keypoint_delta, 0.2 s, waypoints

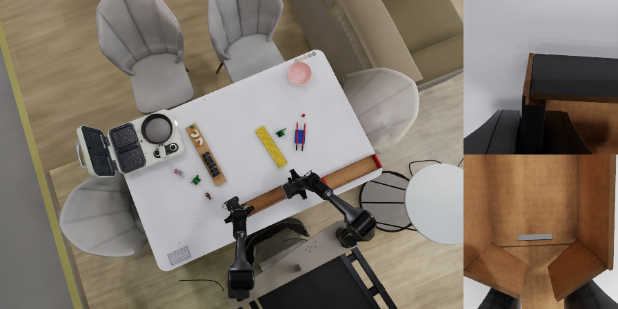R 298 1450 46, -20 98 -7, -42 -2 91, 23. L 24 1457 -90, 1 100 0, 90 -1 43, 8. Camera 1497, -1 99 15, 100 1 0

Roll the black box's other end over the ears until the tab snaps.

R491501496502501502506502494 L500500499493500498508500506
